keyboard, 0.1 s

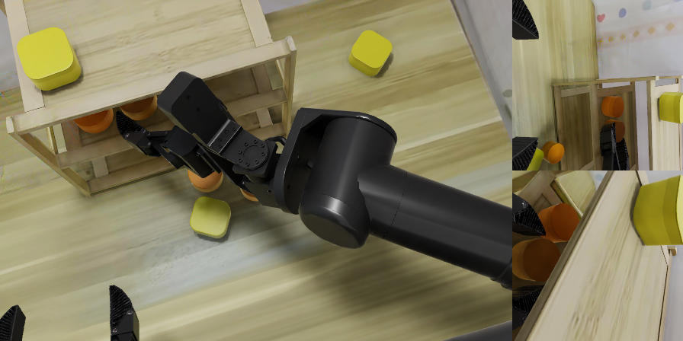R -154 811 279, -68 50 53, 61 0 79, 60. L -222 763 23, -16 58 80, 98 -1 20, 105. Camera 979, 0 98 22, 100 0 0

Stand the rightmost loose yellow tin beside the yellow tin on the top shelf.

R> d12 r5 s6 e2
